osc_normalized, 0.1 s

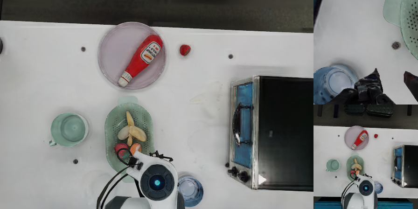R 319 -22 143, -14 -5 -99, 92 37 -14, 35. Camera 509 24 1058, 4 -3 -100, 2 -100 3

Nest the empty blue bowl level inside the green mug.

[-0.039, -0.074, -0.029, 0.000, 0.000, 0.000, 0.15]
